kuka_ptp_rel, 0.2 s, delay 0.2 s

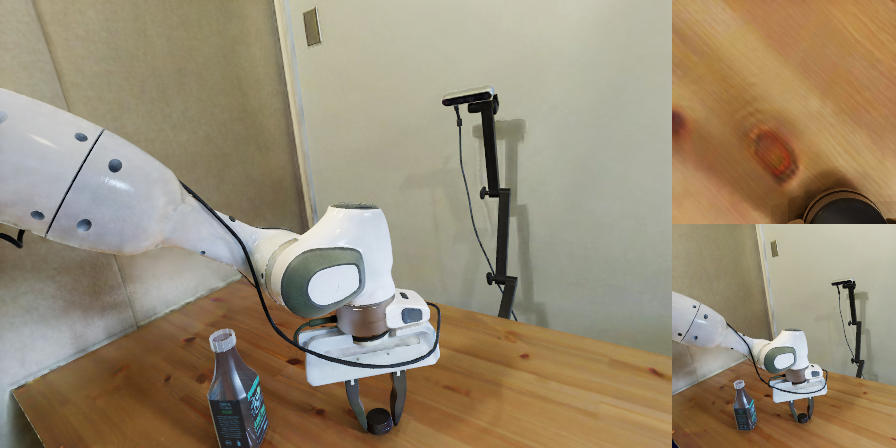R joints -4 15 -17 -113 2 127 -19, 559 -213 21, -3 -3 -100, 67 -74 0, 41. Camera 166 -479 472, 76 59 -27, 58 -81 -12

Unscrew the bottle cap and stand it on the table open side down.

PTP_REL {A1 -0.41, A2 -0.12, A3 0.35, A4 -0.17, A5 0.12, A6 0.09, A7 -0.06}
GRIP(34.4)
